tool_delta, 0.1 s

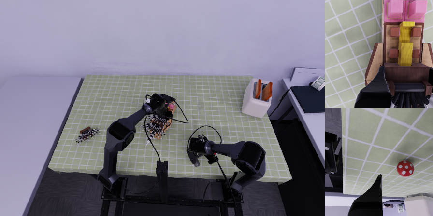R 247 963 369, 52 83 19, -35 0 94, 90. L -20 921 582, 8 98 21, 89 2 -45, 63. Camera 1016, -2 82 57, 100 2 0

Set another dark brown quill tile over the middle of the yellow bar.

R500500500500500500501 L500500500500500500465
